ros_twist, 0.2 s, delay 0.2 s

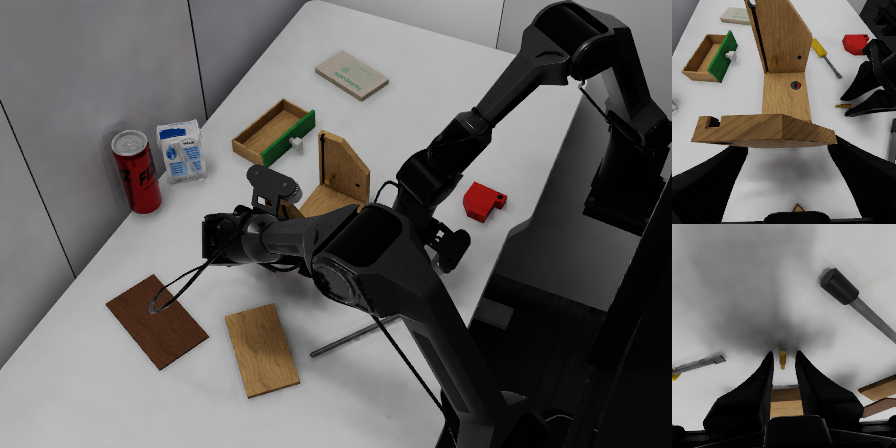R 269 16 14, 21 0 -98, 6 100 1, 23. L 401 85 68, -3 -67 -74, -100 4 0, 99. Camera -14 731 1023, 30 -57 -77, -89 -46 0

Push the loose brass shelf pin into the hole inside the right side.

right_twist: {linear: {x: 0.000, y: -0.003, z: 0.005}, angular: {x: 0.01, y: -0.04, z: -0.04}}
right_gripper: {position: 0.014}
left_twist: {linear: {x: 0.000, y: 0.000, z: 0.000}, angular: {x: 0.00, y: 0.00, z: 0.00}}
left_gripper: {position: 0.090}
